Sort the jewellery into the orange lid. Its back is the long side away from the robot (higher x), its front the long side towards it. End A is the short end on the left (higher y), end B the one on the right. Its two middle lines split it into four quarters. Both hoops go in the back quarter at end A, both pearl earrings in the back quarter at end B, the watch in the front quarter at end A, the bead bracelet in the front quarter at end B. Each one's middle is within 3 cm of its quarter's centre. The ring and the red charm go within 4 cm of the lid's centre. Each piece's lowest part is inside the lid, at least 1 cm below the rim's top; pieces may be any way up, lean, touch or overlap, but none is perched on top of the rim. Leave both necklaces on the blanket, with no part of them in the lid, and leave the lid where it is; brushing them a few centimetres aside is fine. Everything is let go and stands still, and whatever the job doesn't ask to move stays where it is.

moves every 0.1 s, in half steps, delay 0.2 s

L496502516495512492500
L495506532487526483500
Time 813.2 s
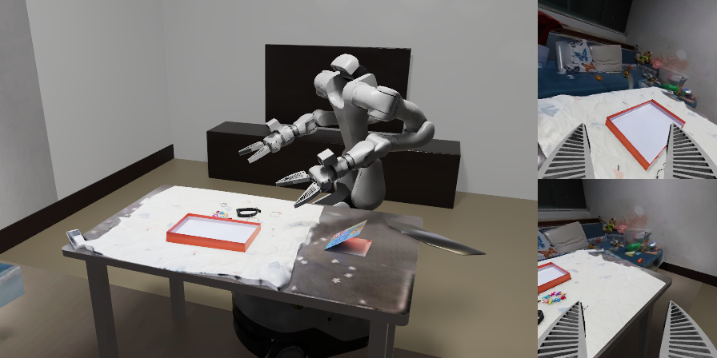C519 R466654772414538465463501593119e624611812 L510650648413533463454472584119e657613724

L490504543483532481460e531510403
L489504543483534481460e527514393
L488504545484534479460
L487502546486534480481
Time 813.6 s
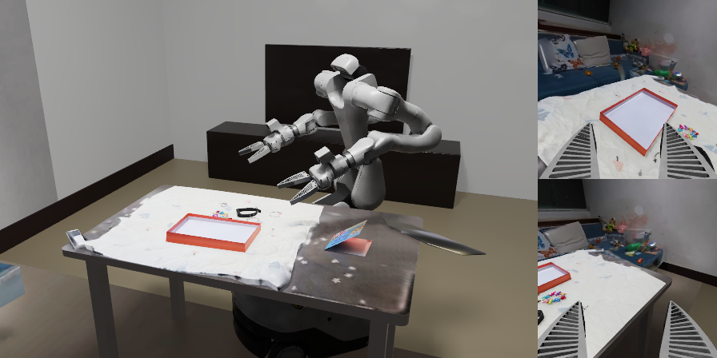C519 R466654772414538465463501593119e624611812 L509652653412540474465484592087e660614713

L487500546485534482490
L488506545482534480500
L490508545482534479500e465492340
L490508543482534479500e440516361
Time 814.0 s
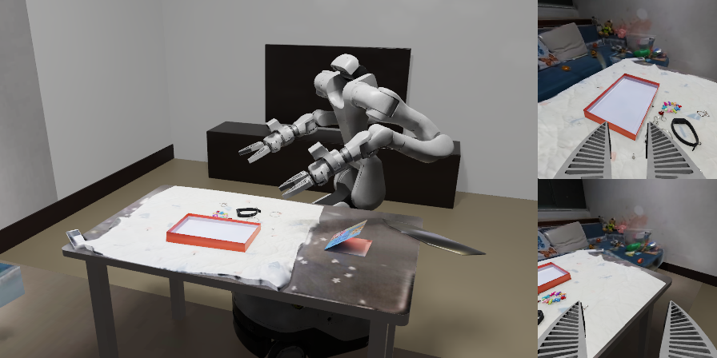C519 R466654772414538465463501593119e624611812 L508653662415551489485497599055e661616687

L491510537480534480500
L490510528479534482500
L487508523481532482500
L488508521481530482500e407418353
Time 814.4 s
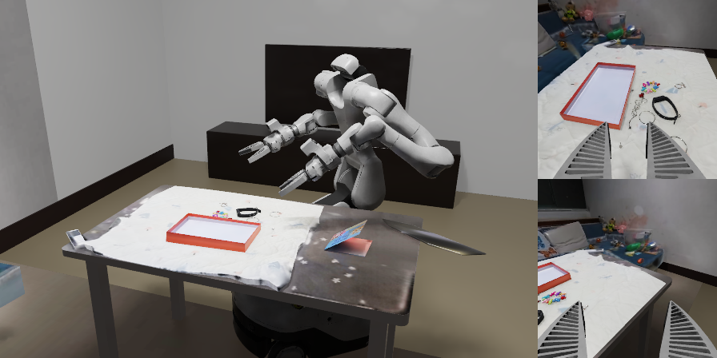C519 R466654772414538465463501593119e624611812 L507656672422563503510507599055e650616660

L489512519480532480500e406380361
L488516526480532480500
L488514521479532482500
L489514524481532482500e397350439
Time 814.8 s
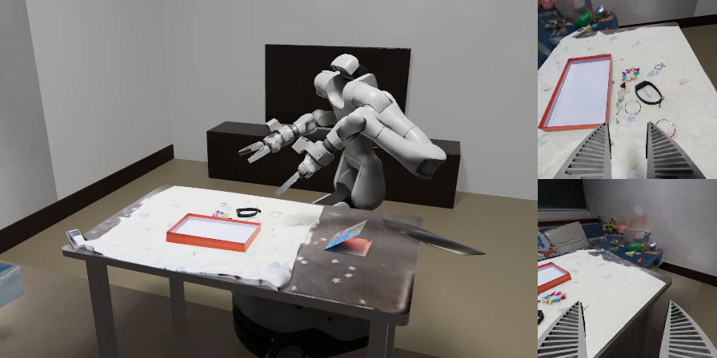C519 R466654772414538465463501593119e624611812 L506659679434574512533515593055e631603636

L489516524482532480500e394336463
L495524530482532479500
L489516519484534486500
L472490507485522494500e392526469
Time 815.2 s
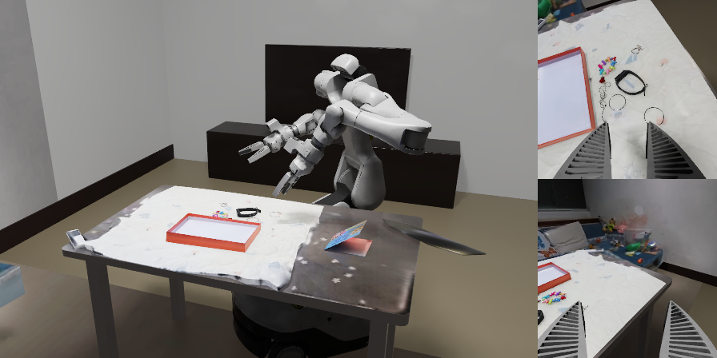C519 R466654772414538465463501593119e624611812 L506665685449584517555517582055e612579623

L468490505480526491500e349546464
L466494522478536485500e312508467
L465498532473548481500e280458479
L467504533468558478500e260406497
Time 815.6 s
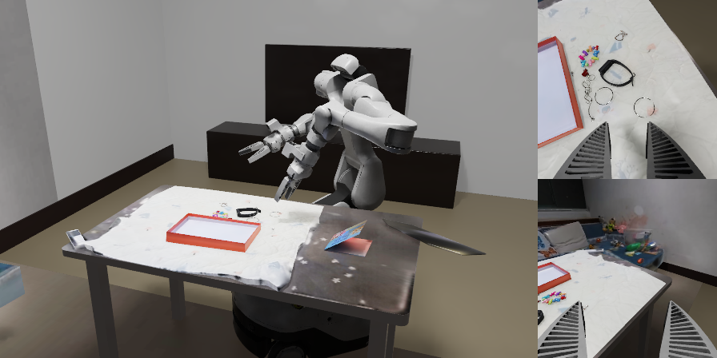C519 R466654772414538465463501593119e624611812 L507670688458589518563514576055e598578620

L471510528462564475500e248378518
L474520514455570473500e246354543
L479528499451570471500e251342569
L482520472453556478500e306348570
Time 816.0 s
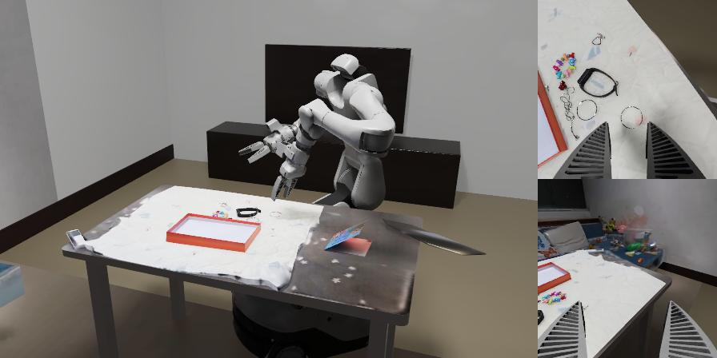C519 R466654772414538465463501593119e624611812 L505673697469592524576509565055e577577619

L479520458454550481500e339364579
L472512460462540486500e376394578
L462496486479526494500
L483500505492512497500
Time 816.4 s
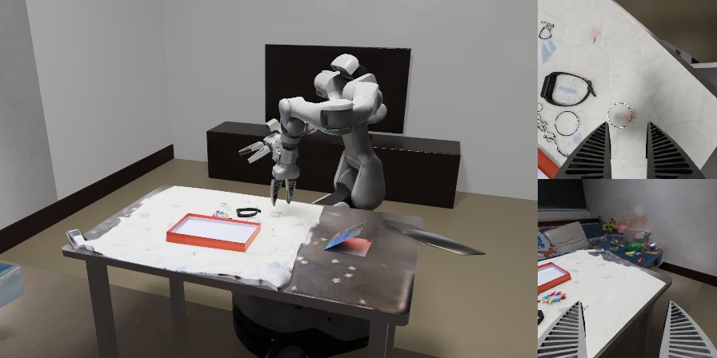C519 R466654772414538465463501593119e624611812 L506679698490599511593505537055e549562626

L495506507495510496500
L499510504494510493500e469460538
L497510503494510493500e466452545
L484500509494512498500
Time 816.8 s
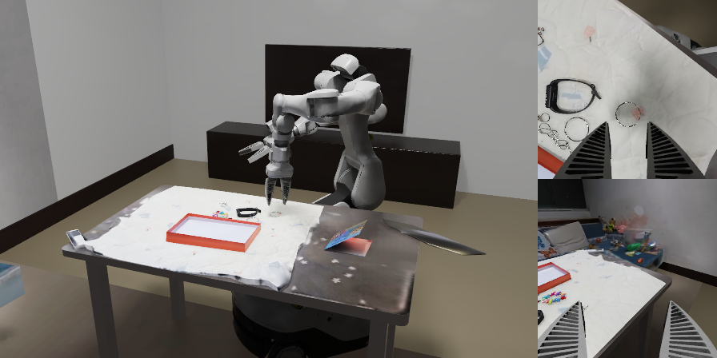C519 R466654772414538465463501593119e624611812 L504681698495600505596504526055e539555634

L486504508494512498500
L495508509496510494500
L495506507497506497500e482460538
L494502504e492464529
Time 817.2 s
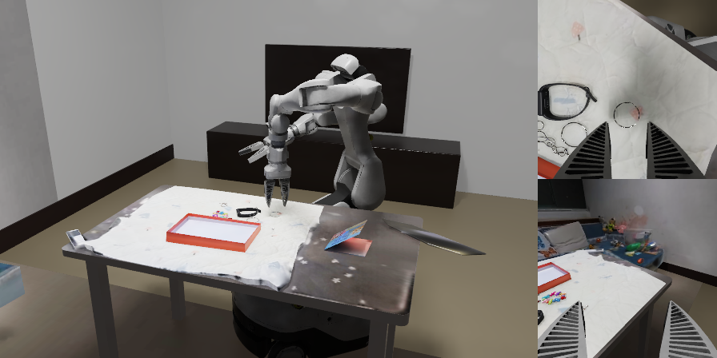C519 R466654772414538465463501593119e624611812 L503682699499600501598501519055e534549641

L487492506
L493496502
hold
L499498504
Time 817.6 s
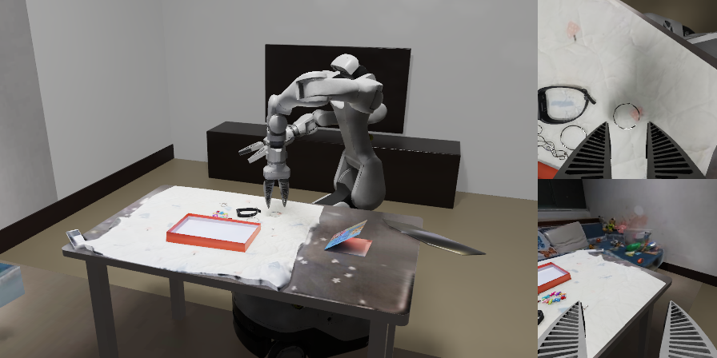C519 R466654772414538465463501593119e624611812 L503683699500600500599500517055e532545646

hold
hold
hold
hold
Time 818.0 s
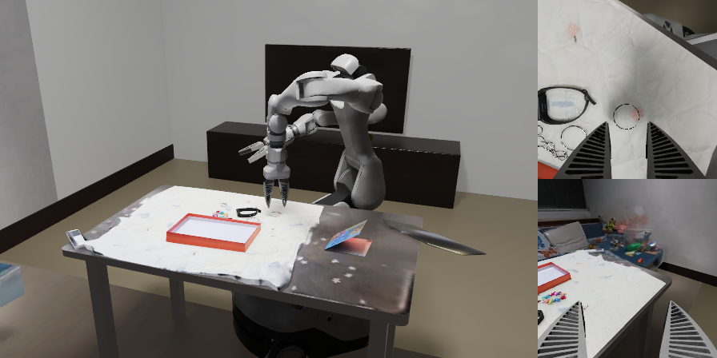C519 R466654772414538465463501593119e624611812 L503683699500600500598500517055e532545646

L497504503
L496508505
L498512506e493484519
L500514506e492480523
L493508506
L497506503
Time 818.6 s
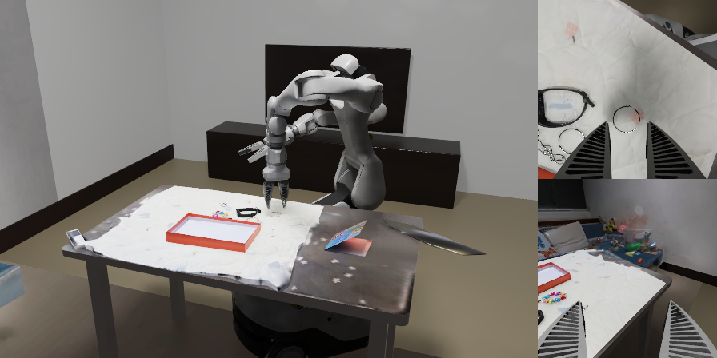C519 R466654772414538465463501593119e624611812 L502684700500600500598500518055e531544648

L503510499
L504514499e495490513
L503516499e494488517
L496510501
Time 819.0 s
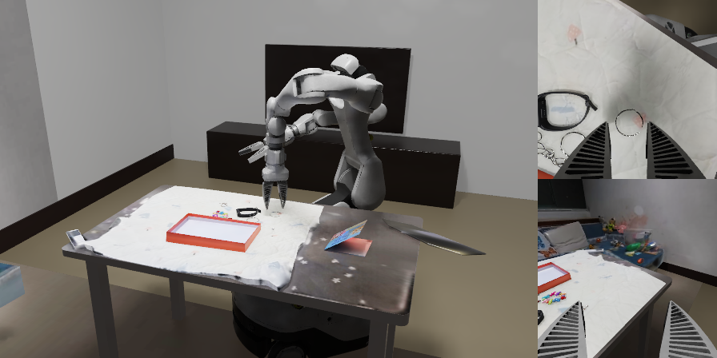C519 R466654772414538465463501593119e624611812 L502686701500600500598500517055e530543650

L499512497
L503514497
L503516499
L501514498
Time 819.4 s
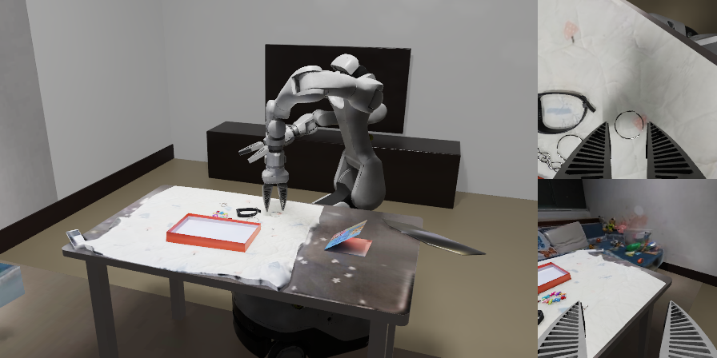C519 R466654772414538465463501593119e624611812 L501688701499600500598500517055e529543652

L501514498e495498509
L501512498e497494509
L500506500
L501504498
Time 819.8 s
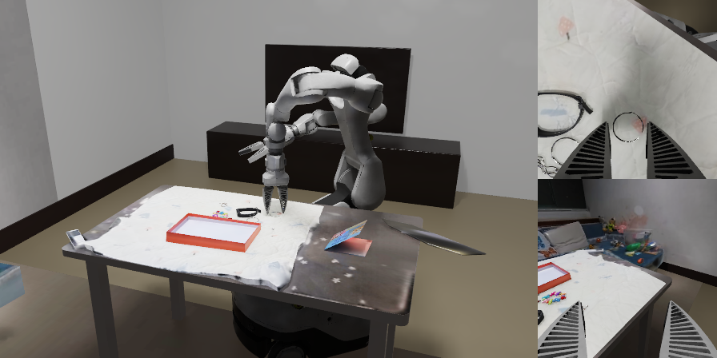C519 R466654772414538465463501593119e624611812 L502690701500600500598500517055e528544653

L501504496
L503506497
L503506497
L503506499
L503506499
L503506499
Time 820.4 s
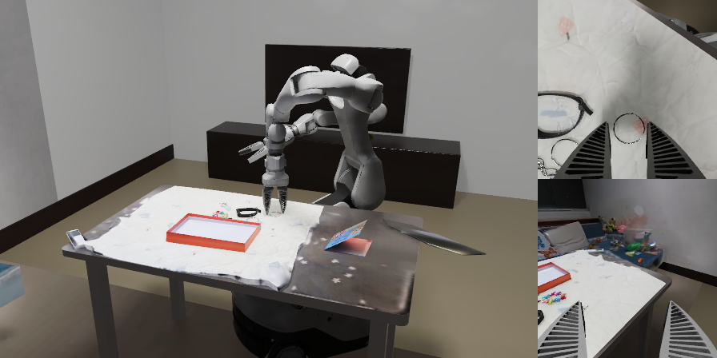C519 R466654772414538465463501593119e624611812 L501691701499600500598501517055e527543654

L503506497
L503508497
L501508498
L500500500
hold
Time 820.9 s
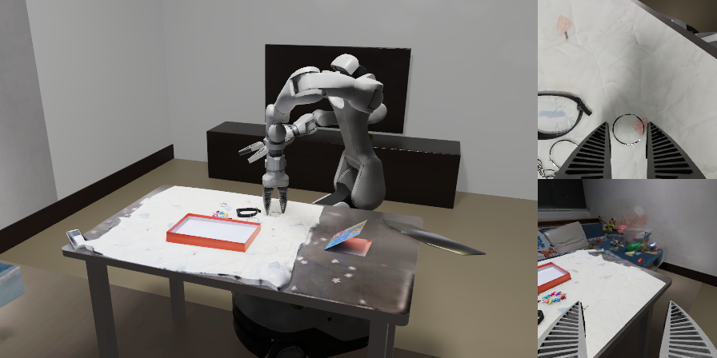C519 R466654772414538465463501593119e624611812 L502692701500600500598500517056e527544654

L501498498
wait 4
L503502499
L503504499
L503504499
hold
hold
hold
L501502498500500500483
L501502498500500500483
L498498499500500500490
L498498499500500500494
L498500499500500500494
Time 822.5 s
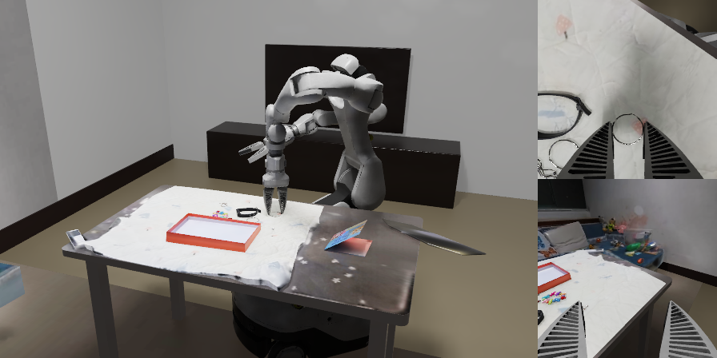C519 R466654772414538465463501593119e624611812 L502692701500600500598500517046e527544653

L498500499499500502494
L498500499500500500504
hold
hold
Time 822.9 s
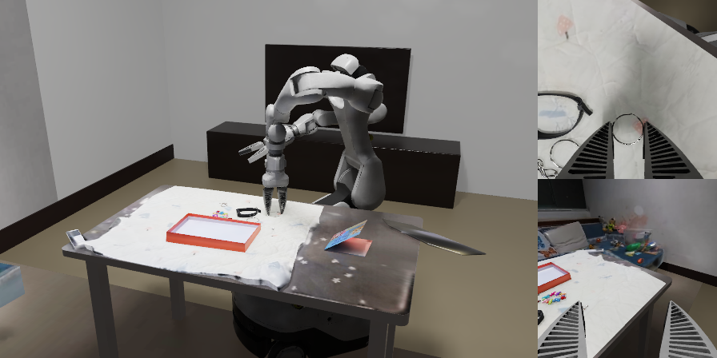C519 R466654772414538465463501593119e624611812 L502691701499600500599500517046e527544653

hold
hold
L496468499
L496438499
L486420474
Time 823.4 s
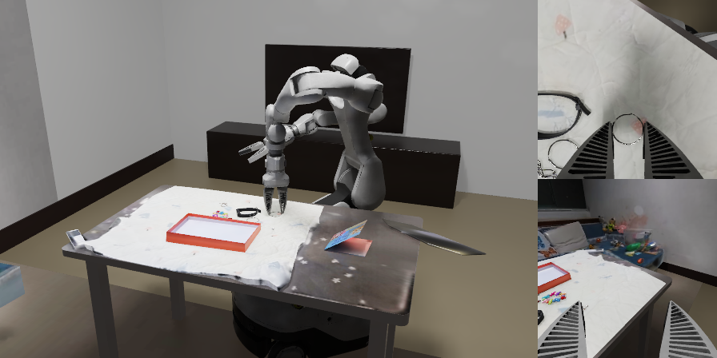C519 R466654772414538465463501593119e624611812 L502691701500600500598500517046e528543653

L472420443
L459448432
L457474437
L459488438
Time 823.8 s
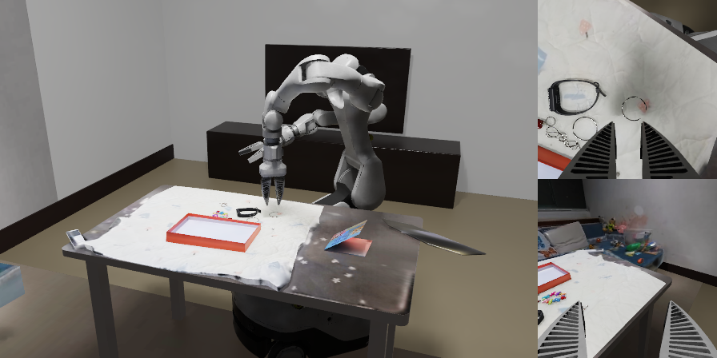C519 R466654772414538465463501593119e624611812 L498678694501600500599499517038e535534651

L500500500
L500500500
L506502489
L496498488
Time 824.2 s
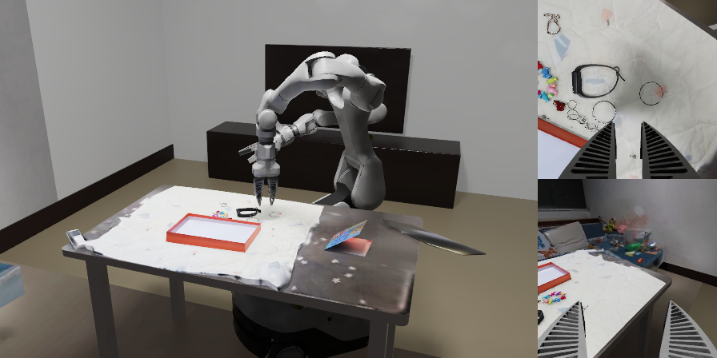C519 R466654772414538465463501593119e624611812 L493676687499600501598501517038e538532648

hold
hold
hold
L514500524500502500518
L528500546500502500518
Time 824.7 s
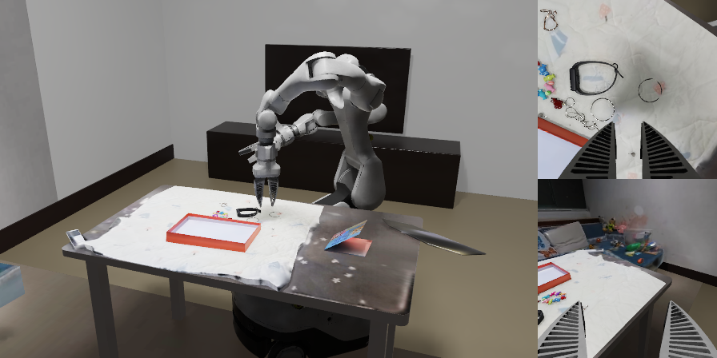C519 R466654772414538465463501593119e624611812 L493676685500600500598500517038e538532648

L539512555499500497511
L537520545
L533522538
L528516529
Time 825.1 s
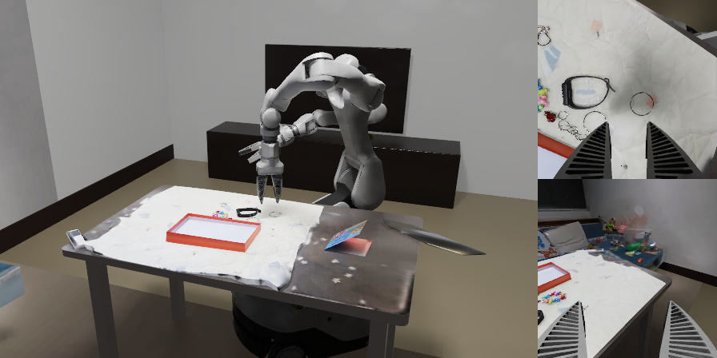C519 R466654772414538465463501593119e624611812 L496676694499600501598501517054e536533650

L519520518
L512524509
L511522504
L508518501
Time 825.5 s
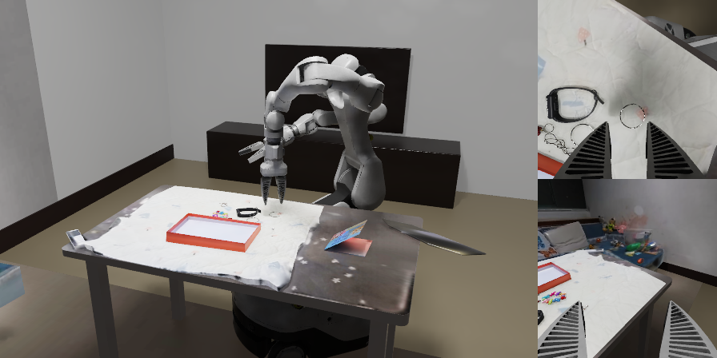C519 R466654772414538465463501593119e624611812 L500680699499600501599500517055e533536652

L508516501
L506516500
L508516501e492500510
L508514501e493498512
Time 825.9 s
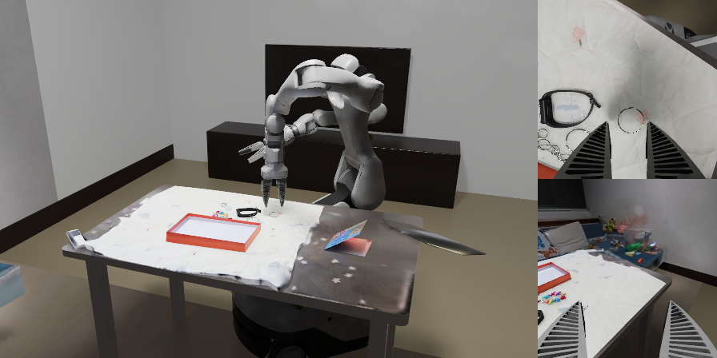C519 R466654772414538465463501593119e624611812 L500683700499600501599500517055e531538652

L503508503
L501504503
hold
hold
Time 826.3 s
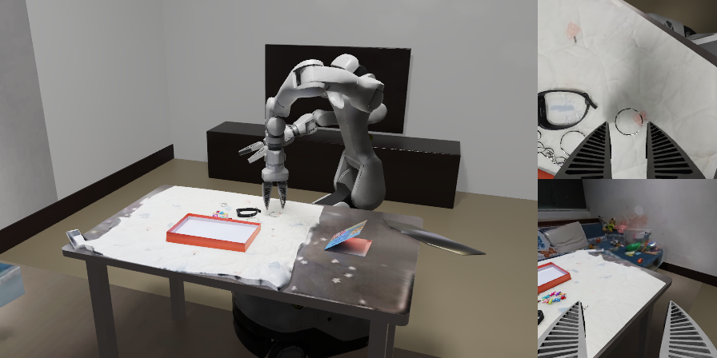C519 R466654772414538465463501593119e624611812 L501685700500600500599500517055e530538654

hold
hold
hold
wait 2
L502510501
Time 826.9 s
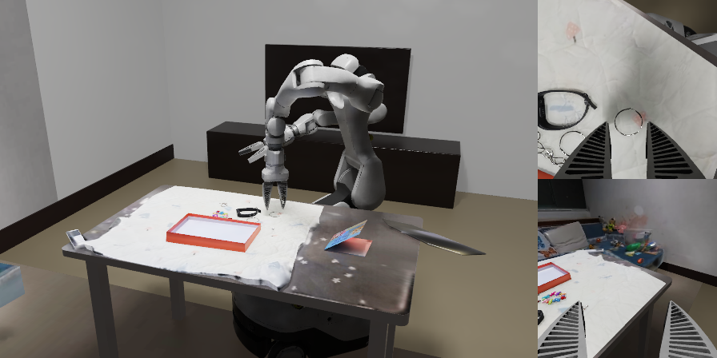C519 R466654772414538465463501593119e624611812 L501685700500600500599500517055e529539654

L502518501
L504516499
L502514501
L500514500
L501514498
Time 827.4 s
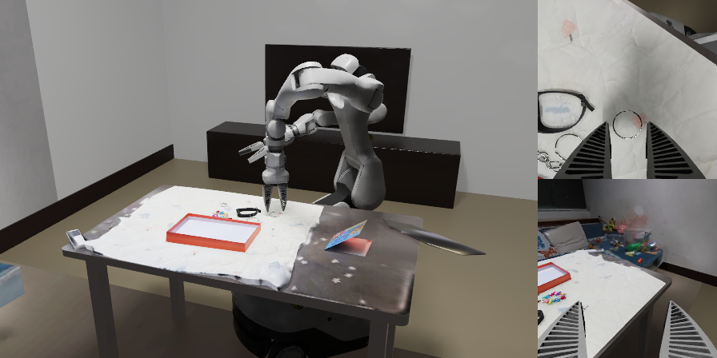C519 R466654772414538465463501593119e624611812 L502688700500600500599500517055e528540654

L499512497
L496512499
L496512499
L496512499
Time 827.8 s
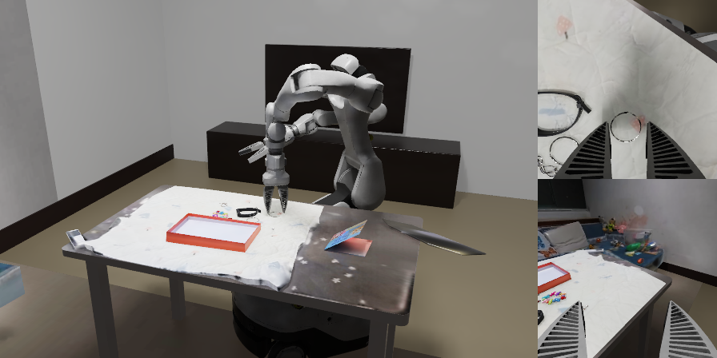C519 R466654772414538465463501593119e624611812 L502690701501600500598499518055e528542654

L497506497
L497502497
L500500500
hold
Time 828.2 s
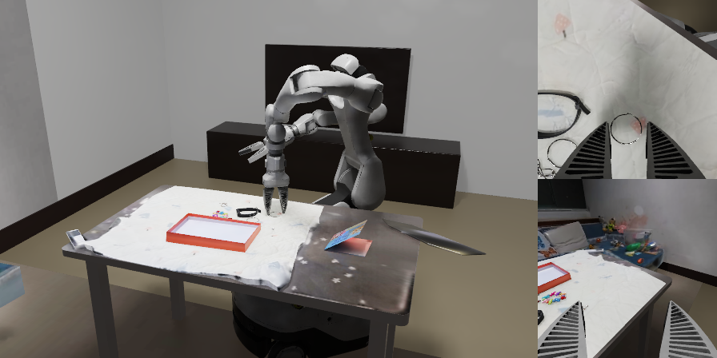C519 R466654772414538465463501593119e624611812 L502691701501600500598499518055e527543654

L501498498
hold
hold
L501498498500500500484
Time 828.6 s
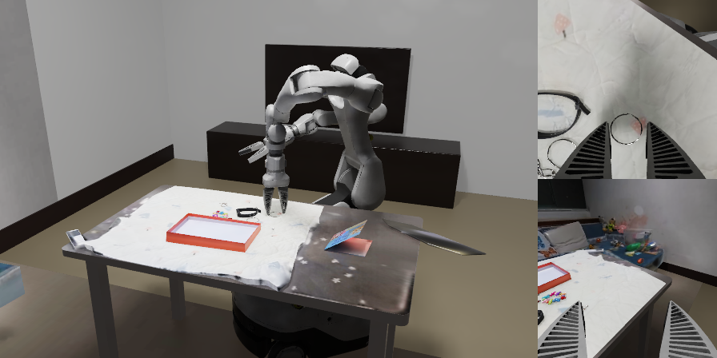C519 R466654772414538465463501593119e624611812 L502692701500600500598500517055e527543654

L501498498500500500484
L501498498500500500492
L500500500500500500494
L500500500500500500494
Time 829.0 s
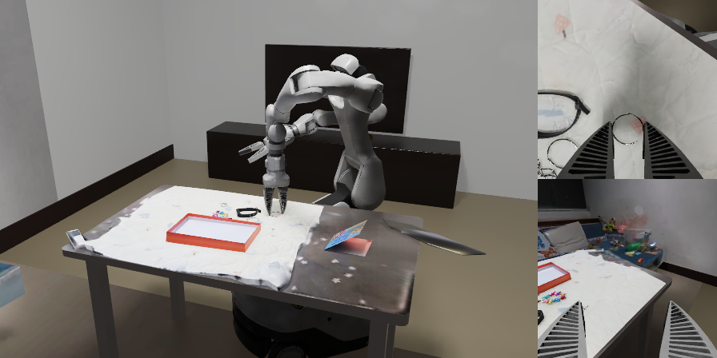C519 R466654772414538465463501593119e624611812 L502691701500600500598500517045e527543654

L500500500500500500494
L500500500500500500504
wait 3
L500496500
L500492500
L500484500
L501480498
L501486498
L503494499
